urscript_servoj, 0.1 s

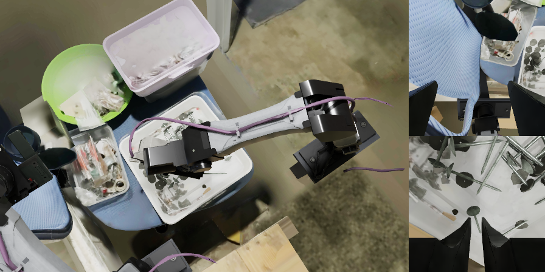R joints 67 116 90 -52 5 20, 158 57 72, 16 16 -97, 73 -68 1, 12. L joints 11 86 110 -87 5 10, 277 354 316, 46 -1 -89, 0 -100 1, 87. Camera 15 117 1022, 20 -13 -97, -56 -83 0
servoj([1.1742, 2.0181, 1.5638, -0.9032, 0.0910, 0.3444]) # right
rq_move(219) # right
servoj([0.1894, 1.5082, 1.9188, -1.5183, 0.0932, 0.1669]) # left
rq_move(0) # left

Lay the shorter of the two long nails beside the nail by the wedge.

servoj([1.1137, 2.2215, 1.9159, -1.0993, 0.0860, 0.4681]) # right
rq_move(220) # right
